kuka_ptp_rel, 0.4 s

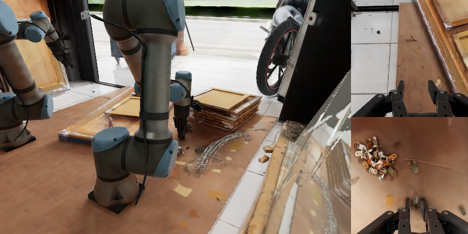R joints -73 -102 -129 -39 92 48, 452 -336 14, 0 0 -100, -52 -86 0, 23. L joints -51 -66 -124 -60 76 37, 434 436 282, 43 0 -90, 0 -100 0, 49. Camera -442 -845 575, 78 47 -41, 52 -85 0

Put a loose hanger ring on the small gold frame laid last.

R: PTP_REL {A1 -0.03, A2 -0.01, A3 -0.03, A4 -0.11, A5 0.02, A6 -0.01}
R: GRIP(0.3)
L: GRIP(49.6)
